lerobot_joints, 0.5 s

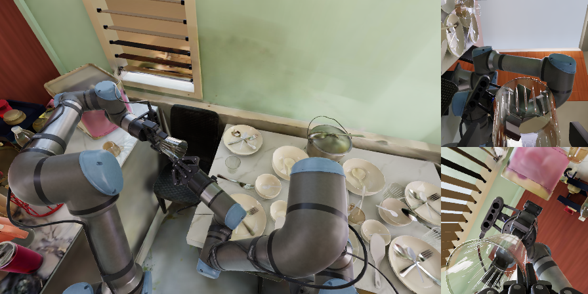R joints -18 -116 -122 65 65 147, 424 134 315, 68 73 9, -61 63 -49, 4. L joints -79 -121 -68 -169 46 89, 472 152 332, -55 -83 0, 0 0 100, 88. Camera -42 -29 953, 63 -1 -78, -1 -100 1
{"right_j1.pos": -17.7, "right_j2.pos": -116.0, "right_j3.pos": -121.6, "right_j4.pos": 65.3, "right_j5.pos": 64.7, "right_j6.pos": 147.2, "right_grip.pos": 4, "left_j1.pos": -78.9, "left_j2.pos": -121.0, "left_j3.pos": -68.4, "left_j4.pos": -169.0, "left_j5.pos": 46.1, "left_j6.pos": 88.7, "left_grip.pos": 100}

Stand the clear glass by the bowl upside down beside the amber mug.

{"right_j1.pos": -17.7, "right_j2.pos": -116.0, "right_j3.pos": -121.6, "right_j4.pos": 65.3, "right_j5.pos": 64.7, "right_j6.pos": 147.2, "right_grip.pos": 1, "left_j1.pos": -79.2, "left_j2.pos": -120.8, "left_j3.pos": -69.0, "left_j4.pos": -169.2, "left_j5.pos": 45.9, "left_j6.pos": 89.1, "left_grip.pos": 26}
